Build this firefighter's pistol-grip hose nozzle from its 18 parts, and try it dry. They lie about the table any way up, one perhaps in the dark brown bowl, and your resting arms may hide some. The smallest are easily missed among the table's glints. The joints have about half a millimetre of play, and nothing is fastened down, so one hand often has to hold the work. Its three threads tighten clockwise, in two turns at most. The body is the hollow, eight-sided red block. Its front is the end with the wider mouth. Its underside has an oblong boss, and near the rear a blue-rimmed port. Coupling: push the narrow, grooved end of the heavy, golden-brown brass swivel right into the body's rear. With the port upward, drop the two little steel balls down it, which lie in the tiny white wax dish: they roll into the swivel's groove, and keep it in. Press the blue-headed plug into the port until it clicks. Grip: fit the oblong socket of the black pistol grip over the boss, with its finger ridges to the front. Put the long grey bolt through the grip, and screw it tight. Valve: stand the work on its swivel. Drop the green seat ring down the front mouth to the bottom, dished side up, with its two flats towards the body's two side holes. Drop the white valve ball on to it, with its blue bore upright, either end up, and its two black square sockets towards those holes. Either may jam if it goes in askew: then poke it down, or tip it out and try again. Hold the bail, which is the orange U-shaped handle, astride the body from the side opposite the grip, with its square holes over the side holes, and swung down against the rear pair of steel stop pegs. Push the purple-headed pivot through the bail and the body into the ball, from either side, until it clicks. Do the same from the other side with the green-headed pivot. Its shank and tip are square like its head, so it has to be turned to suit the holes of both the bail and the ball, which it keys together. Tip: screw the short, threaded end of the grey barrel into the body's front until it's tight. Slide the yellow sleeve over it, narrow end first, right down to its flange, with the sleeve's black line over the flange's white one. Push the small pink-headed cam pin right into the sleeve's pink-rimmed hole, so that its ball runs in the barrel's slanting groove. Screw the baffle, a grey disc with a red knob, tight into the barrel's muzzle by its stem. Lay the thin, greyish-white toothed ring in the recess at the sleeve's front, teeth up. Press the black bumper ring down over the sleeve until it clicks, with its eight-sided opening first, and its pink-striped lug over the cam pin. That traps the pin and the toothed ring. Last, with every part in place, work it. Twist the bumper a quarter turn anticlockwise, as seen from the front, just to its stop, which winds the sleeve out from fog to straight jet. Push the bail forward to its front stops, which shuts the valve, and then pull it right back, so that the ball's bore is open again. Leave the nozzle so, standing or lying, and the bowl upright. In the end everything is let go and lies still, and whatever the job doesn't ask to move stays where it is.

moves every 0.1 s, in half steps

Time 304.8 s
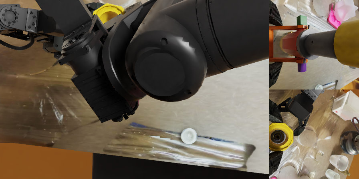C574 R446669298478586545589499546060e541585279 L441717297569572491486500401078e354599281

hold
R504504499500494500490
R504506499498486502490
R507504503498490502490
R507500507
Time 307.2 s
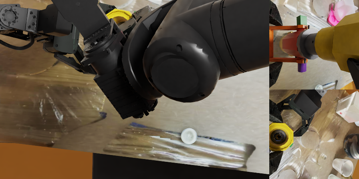C574 R447678298474586544587501550060e543588277 L441717297569572491486500401078e354599281

R500514498
R498516498
R500518498
R500514498
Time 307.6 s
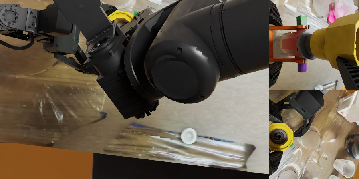C574 R446680298474586544586501550060e542590277 L441717297569572491486500401078e354599281

R500514498
R500516498
R500518498
R500514498
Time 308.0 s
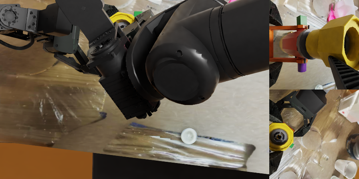C574 R446683298474586544586501550060e541591277 L441717297569572491486500401078e354599281

R500514498
R500516498
R500518498
R500516498
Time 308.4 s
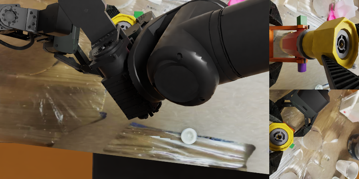C574 R446685298474586544586501550060e541592277 L441717297569572491486500401078e354599281

R500510498
R502506498
R500500500
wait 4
R500500500500500500516 L500500500500500500516
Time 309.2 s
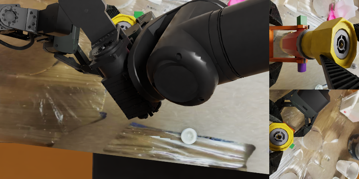C574 R446685298474586544587501550060e541592277 L441717297569572491486500401078e354599281

R500500500500500500516 L500500500500500500516
R500500500500500500515 L500500500500500500514
R500500500500500500507 L500500500500500500508
hold
